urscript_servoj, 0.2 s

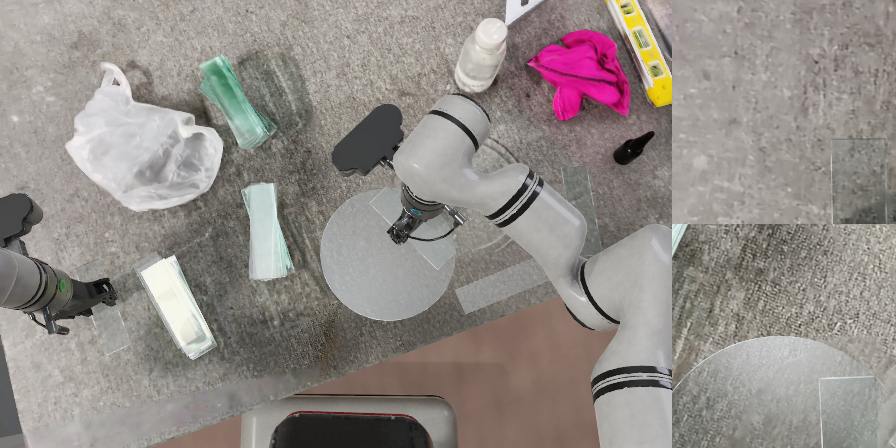R joints 70 103 -108 -67 -123 -104 187, 358 -90 36, 0 0 -100, 70 -71 0, 38. L joints -15 -80 87 105 120 112 -227, 243 360 25, 0 0 -100, 43 -90 0, 28. Camera 157 -1 880, 23 2 -97, 1 -100 -2
servoj([1.2132, 1.8029, -1.8916, -1.1735, -2.1468, -1.8116, 3.2610]) # right
rq_move(100) # right
servoj([-0.2593, -1.3918, 1.5204, 1.8328, 2.0973, 1.9485, -3.9583]) # left
rq_move(140) # left

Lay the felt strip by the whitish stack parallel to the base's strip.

rq_move(143) # right
servoj([-0.2508, -1.3930, 1.5283, 1.8264, 2.1042, 1.9351, -3.9519]) # left
rq_move(145) # left
